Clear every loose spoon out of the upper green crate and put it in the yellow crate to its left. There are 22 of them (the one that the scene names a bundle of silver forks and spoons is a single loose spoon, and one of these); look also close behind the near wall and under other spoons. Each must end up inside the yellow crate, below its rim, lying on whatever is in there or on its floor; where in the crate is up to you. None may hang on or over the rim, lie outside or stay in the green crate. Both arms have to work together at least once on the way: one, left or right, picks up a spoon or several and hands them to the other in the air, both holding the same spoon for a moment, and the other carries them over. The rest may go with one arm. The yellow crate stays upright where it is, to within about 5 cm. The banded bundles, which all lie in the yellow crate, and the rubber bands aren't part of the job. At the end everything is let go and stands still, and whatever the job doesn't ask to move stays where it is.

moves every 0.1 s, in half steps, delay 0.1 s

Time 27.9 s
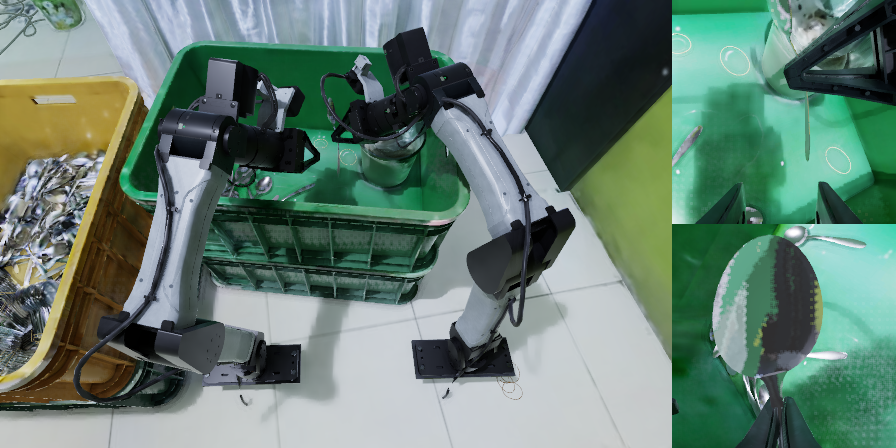C561 R497629370425563521563559551004 L487628354556570544582460460035

R509456493500508512496 L561498510508514483500
R507460493505504511496 L550502519508506487500
R507464493509502509496 L539504523507502491500
R507464493509500507496 L533504527509500493500
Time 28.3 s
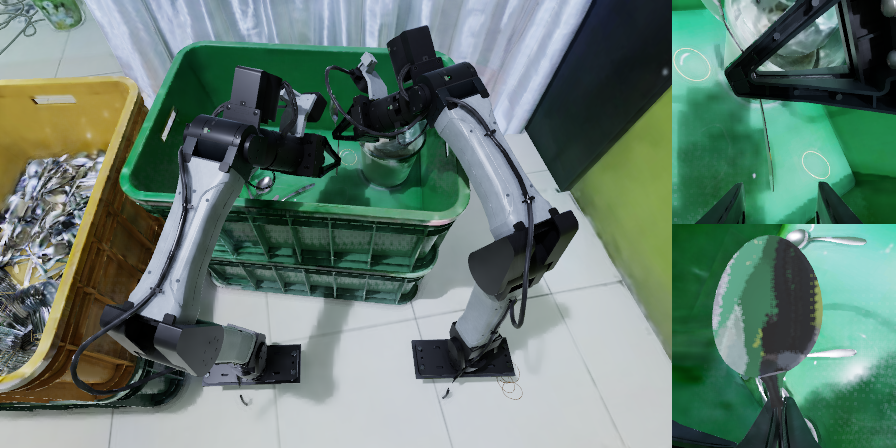C561 R497628370424561521563564544004 L496631354562567540577456454035

R507464493511500506496 L527504528509498495500
R505468495511500506496 L523506525507498495500
R503474496510500503496 L519502523506498497500
R502484500506500503496 L514498518506498497500
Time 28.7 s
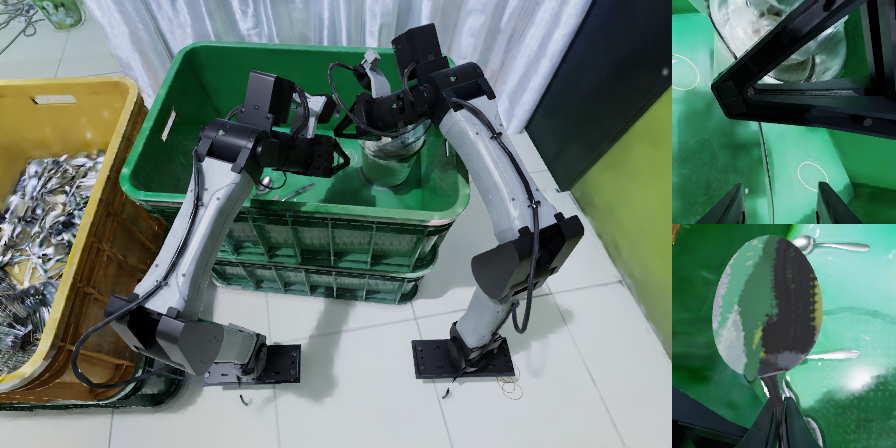C561 R498624368422558524562564547004 L500633357563566540576455453035

R500496502 L510494515506498497488
R499502504 L507494511505498497488
R499502504 L505492511505500497494
R499502504 L505492509
